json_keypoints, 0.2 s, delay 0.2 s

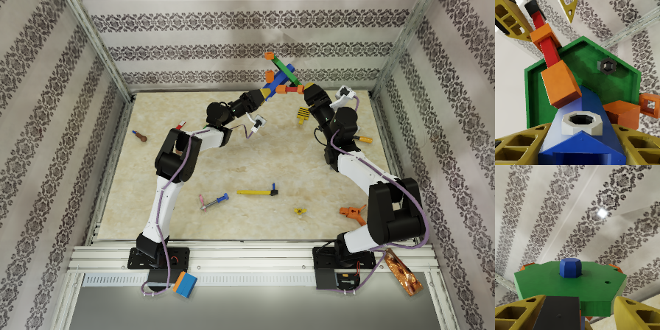R 450 -197 327, 93 33 13, 28 -46 -85, 47. L 490 -59 283, 28 -87 41, 68 -12 -73, 38. Camera -173 -11 966, 49 2 -87, 0 -100 -2
{"right": {"points": [337.7, -236.5, 311.5, 440.6, -181.6, 355.3, 459.2, -212.0, 298.9]}, "left": {"points": [456.9, 46.0, 234.4, 509.7, -62.1, 262.0, 470.4, -55.0, 304.2]}}

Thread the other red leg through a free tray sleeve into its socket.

{"right": {"points": [307.4, -253.3, 310.5, 411.7, -202.5, 355.7, 429.8, -233.5, 299.7]}, "left": {"points": [460.7, 49.1, 229.6, 504.6, -55.3, 270.6, 491.3, -53.2, 285.4]}}
